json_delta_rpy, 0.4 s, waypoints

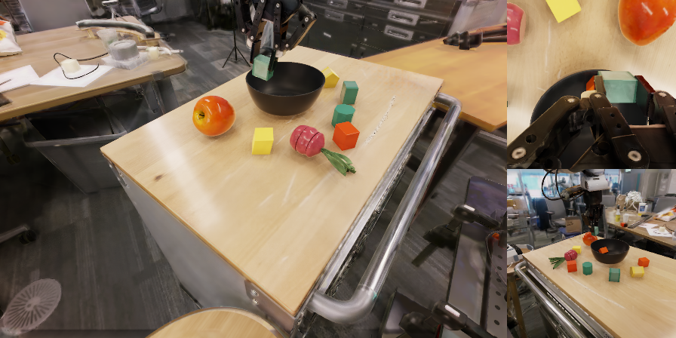R 623 29 130, 16 9 -98, 97 17 17, 33. Camera 352 387 299, 46 -54 -70, -78 -63 -3

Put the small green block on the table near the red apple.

{"arm": {"position": {"x": -27.9, "y": 101.1, "z": -13.4}, "rotation": {"roll": -4.0, "pitch": 7.2, "yaw": -0.2}, "grip": 0.00}}
